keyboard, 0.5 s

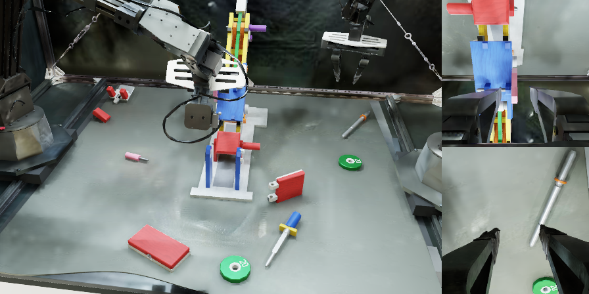R 322 465 999, 1 100 9, 93 2 -36, 32. L -17 400 814, 8 71 70, -99 0 12, 32. Camera 587, 0 56 83, 100 0 0

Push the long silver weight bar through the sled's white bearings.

R> d30 f49 s9 k2 e13 x1 L> z2
